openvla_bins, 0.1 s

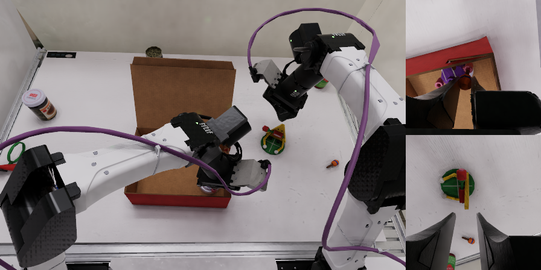R 223 -62 706, -28 34 90, 48 -76 44, 30. L 37 123 642, 38 56 73, -28 83 -49, 18. Camera 702, 4 -51 -86

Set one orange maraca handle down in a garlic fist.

128 128 128 128 128 128 86 128 128 128 128 128 128 0
